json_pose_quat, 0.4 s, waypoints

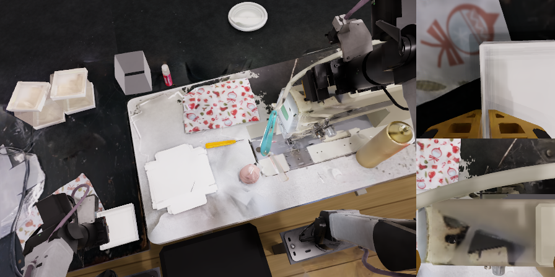R 278 -315 301, 47 0 -88, 1 -100 0, 94. L 168 311 -5, 19 1 -98, 0 -100 -1, 3. Camera 5 -2 780, 41 -5 -91, -25 -97 -5
{"right": {"position": [0.278, -0.315, 0.301], "rotation": [0.001, 0.970, 0.004, 0.244], "gripper": 0.094}, "left": {"position": [0.168, 0.311, -0.005], "rotation": [0.003, -0.995, -0.001, -0.095], "gripper": 0.003}}

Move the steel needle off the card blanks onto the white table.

{"left": {"position": [0.169, 0.311, -0.003], "rotation": [0.004, -0.995, -0.001, -0.097], "gripper": 0.023}}
